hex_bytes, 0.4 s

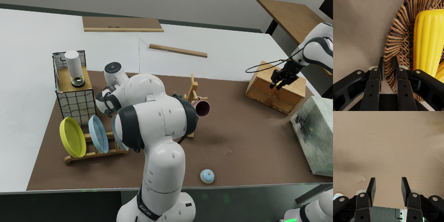R 689 658 849, -13 99 -3, 98 14 11, 42. L -70 920 822, 12 96 25, 43 -28 86, 19. Camera 966, 14 74 66, 98 -18 0

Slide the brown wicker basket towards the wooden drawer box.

8CC66A9848BC8308578317A091D8508027D08F7FFD
